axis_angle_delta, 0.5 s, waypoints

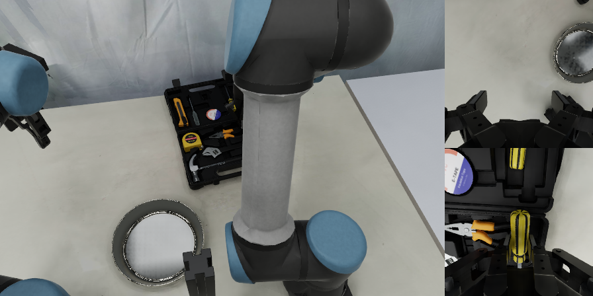R 499 -254 55, -18 -2 -98, 11 -99 0, 22. L 328 272 336, -3 1 -100, -68 -73 1, 85. Camera -200 -3 883, 59 -15 -80, -23 -97 1

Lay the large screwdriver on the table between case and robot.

right position: -0.5 0.0 3.1; rotation: 0.07 -0.38 0.92 0.1; gripper: 0.0
left position: 0.0 0.0 0.0
